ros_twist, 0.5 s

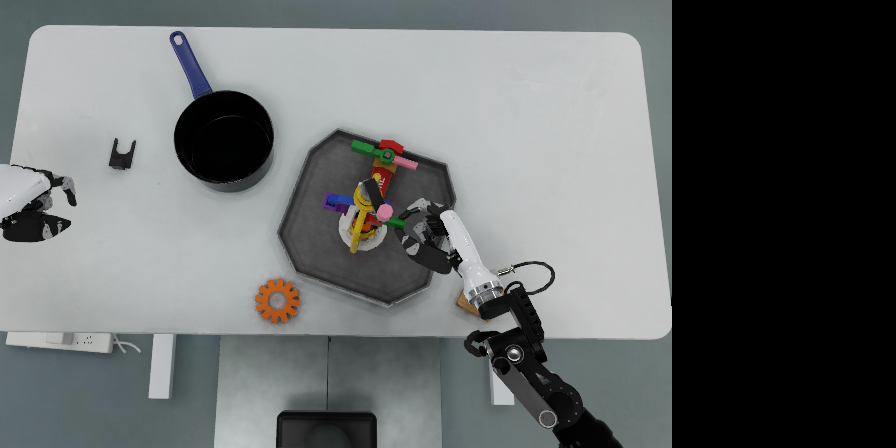R 407 -100 100, 30 95 7, 95 -30 -4, 14, tips -54 120 196, -56 172 188, -64 128 153, -84 130 144, -104 131 134. L 401 388 148, -11 -64 -76, 98 -17 0, 21, tips 38 129 191, 45 180 195, 56 131 159, 76 135 150, 96 137 141. Camera 181 -6 993, 24 0 -97, 2 -100 0

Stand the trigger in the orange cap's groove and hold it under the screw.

right_twist: {linear: {x: 0.008, y: 0.024, z: 0.000}, angular: {x: 0.00, y: 0.00, z: 0.00}}
right_gripper: {position: 0.000}
right_thumb: {thumb_x: 0.000, thumb_y: 0.000, thumb_z: 0.000}
right_index: {index_x: 0.000, index_y: 0.000, index_z: 0.000}
right_middle: {middle_x: 0.000, middle_y: 0.000, middle_z: 0.000}
right_ring: {ring_x: 0.000, ring_y: 0.000, ring_z: 0.000}
right_little: {little_x: 0.000, little_y: 0.000, little_z: 0.000}
left_twist: {linear: {x: 0.000, y: 0.000, z: 0.000}, angular: {x: 0.00, y: 0.00, z: 0.00}}
left_gripper: {position: 0.026}
left_thumb: {thumb_x: 0.000, thumb_y: 0.000, thumb_z: 0.000}
left_index: {index_x: 0.000, index_y: 0.000, index_z: 0.000}
left_middle: {middle_x: 0.000, middle_y: 0.000, middle_z: 0.000}
left_ring: {ring_x: 0.000, ring_y: 0.000, ring_z: 0.000}
left_little: {little_x: 0.000, little_y: 0.000, little_z: 0.000}
